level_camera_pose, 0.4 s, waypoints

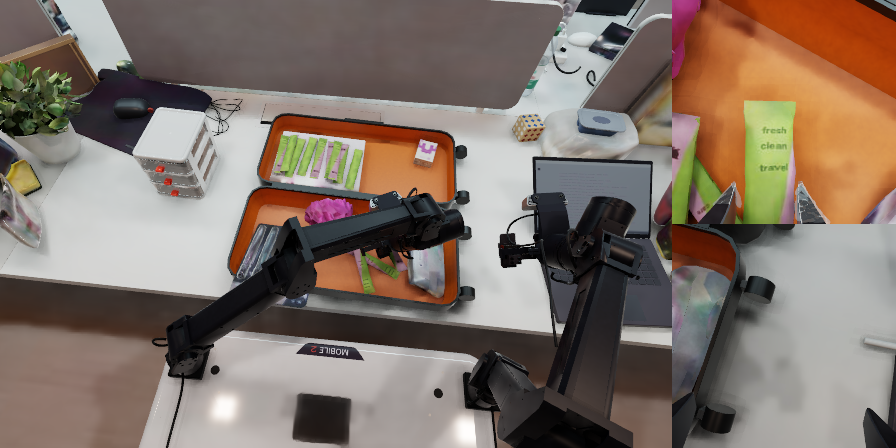R 387 655 354, -4 83 56, 100 0 7, 88. L 134 785 436, -20 88 44, 92 2 39, 26. Camera 842, 2 85 52, 100 -2 0
R597664339496583556600500507088 L533696359480588544592502539026

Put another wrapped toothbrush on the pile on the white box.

L534695359480587545592501539000
